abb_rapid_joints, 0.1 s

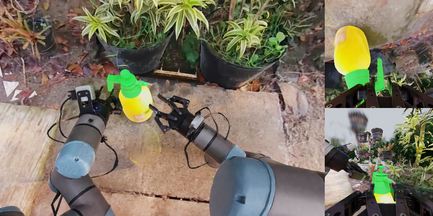R joints 83 -55 127 -253 -27 -179, 530 -5 251, 57 82 0, 82 -57 0, 42. L joints 44 -89 136 -184 -50 -12, 559 170 247, 85 5 -53, 12 95 28, 32. Camera 264 -44 867, 37 3 -93, 7 -100 0
T_ROB_R: MoveAbsJ [82.5,-54.9,126.7,-252.7,-27.2,-178.6], vmax, fine, tool0;
T_ROB_R: g_MoveTo 42.3;
T_ROB_L: MoveAbsJ [44.2,-88.7,136.4,-183.7,-50.1,-11.6], vmax, fine, tool0;
T_ROB_L: g_MoveTo 32.2;

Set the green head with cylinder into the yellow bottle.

T_ROB_R: g_MoveTo 41.8;
T_ROB_L: MoveAbsJ [40.4,-98.9,137.1,-171.9,-47.5,-15.2], vmax, fine, tool0;
T_ROB_L: g_MoveTo 32.5;
